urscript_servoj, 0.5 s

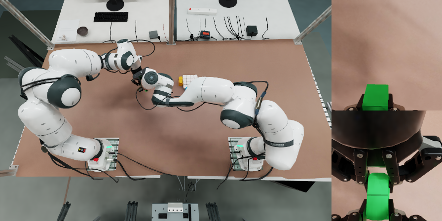R joints 57 52 5 -70 -24 143 41, 443 202 135, 34 24 -91, 57 -82 -1, 31. L joints -13 24 -13 -114 -16 125 -50, 472 222 116, -29 -19 -94, 57 -82 0, 32. Camera -46 36 1054, 31 2 -95, -1 -100 -2
servoj([0.9970, 0.9000, 0.0817, -1.2280, -0.4128, 2.4884, 0.7120]) # right
rq_move(166) # right
servoj([-0.2245, 0.4114, -0.2302, -1.9857, -0.2720, 2.1836, -0.8791]) # left
rq_move(162) # left

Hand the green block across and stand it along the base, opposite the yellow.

servoj([0.9974, 0.8997, 0.0830, -1.2291, -0.4164, 2.4873, 0.7156]) # right
rq_move(255) # right
servoj([-0.2258, 0.4130, -0.2253, -1.9808, -0.2708, 2.1821, -0.8719]) # left
rq_move(20) # left
